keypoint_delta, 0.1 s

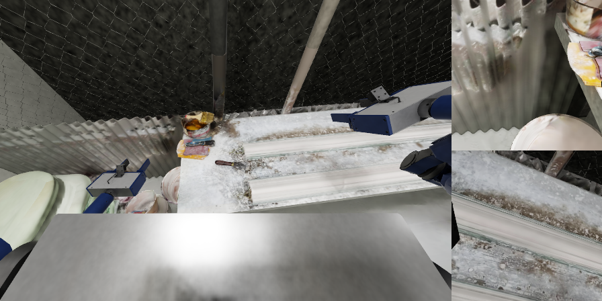R 385 291 363, -4 64 76, 89 -33 32, 86. L -394 551 331, 0 38 93, 100 -2 1, 86. Base. Camera 720, 0 81 58, 100 0 0

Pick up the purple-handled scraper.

R500500500500500500500500500 L500500500 B509497493
